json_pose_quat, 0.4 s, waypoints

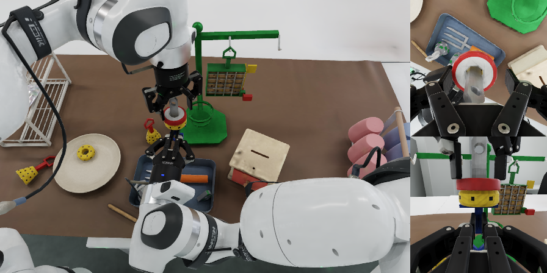R 380 94 236, 100 -9 1, -9 -100 0, 12. L 401 88 298, -10 0 -99, 49 -87 -5, 74. Camera -14 -2 856, 52 2 -85, 3 -100 0
{"right": {"position": [0.380, 0.094, 0.236], "rotation": [0.034, 0.704, -0.032, 0.709], "gripper": 0.012}, "left": {"position": [0.401, 0.088, 0.298], "rotation": [0.015, -0.966, -0.252, 0.048], "gripper": 0.074}}

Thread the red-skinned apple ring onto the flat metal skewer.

{"right": {"position": [0.383, 0.093, 0.234], "rotation": [0.034, 0.704, -0.034, 0.708], "gripper": 0.000}, "left": {"position": [0.398, 0.092, 0.299], "rotation": [0.013, -0.966, -0.253, 0.041], "gripper": 0.075}}
